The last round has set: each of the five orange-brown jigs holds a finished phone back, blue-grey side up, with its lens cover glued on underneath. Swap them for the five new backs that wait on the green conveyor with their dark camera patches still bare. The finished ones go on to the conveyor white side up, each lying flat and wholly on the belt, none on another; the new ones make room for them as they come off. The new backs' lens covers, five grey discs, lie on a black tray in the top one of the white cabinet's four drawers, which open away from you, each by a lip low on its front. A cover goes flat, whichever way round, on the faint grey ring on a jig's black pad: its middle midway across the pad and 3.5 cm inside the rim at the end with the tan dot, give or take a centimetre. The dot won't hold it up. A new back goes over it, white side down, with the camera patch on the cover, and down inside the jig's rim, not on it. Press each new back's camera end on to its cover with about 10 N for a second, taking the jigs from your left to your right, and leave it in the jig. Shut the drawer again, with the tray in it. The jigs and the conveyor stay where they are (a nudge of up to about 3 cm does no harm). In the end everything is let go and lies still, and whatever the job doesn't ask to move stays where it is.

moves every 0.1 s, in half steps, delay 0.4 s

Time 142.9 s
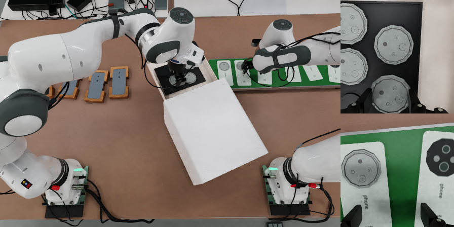C570 R606746398502600502600498494084e626603310 L498699363497600499540500409053e400608301

R512532502498500508500 L313478512495466497490
R500534504498498508500 L298494513495464497490
R492530507498498508500 L300512510497464496490
R491528509498498508500 L304526507498466495490
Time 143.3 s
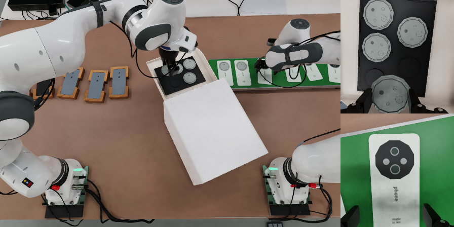C570 R623747398503600501599497486089e630603310 L488686368496600500547502412053e394604297

R493524510499498506500 L311544506499466493490
R493522510499498506500 L317556507500466491490
R494522508497498505500 L322562507500466491490
R494522508497498505500 L324564508498466490490
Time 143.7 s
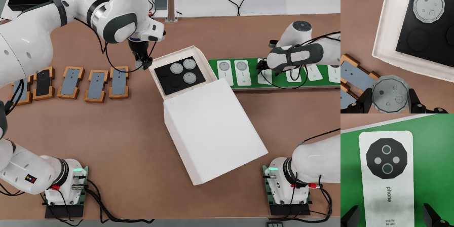C570 R624748397503600501599497485089e630603310 L459686374494600498564503423053e383597289

R495522509497498505500 L327562510498466490490
R496518512 L330560514500466491490
R498512512 L333558516500466491490
R499508511 L334558518502466492490
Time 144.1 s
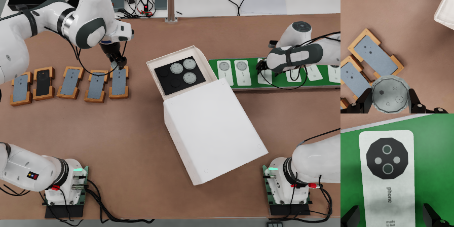C570 R624749397502600501599498485089e630604311 L430696380494600499577504437053e375594282

R500506509 L333558520502466492490
R500504509 L331560524502466492490
R501502507 L331564528501466494490
R501500507 L332568535501466494490
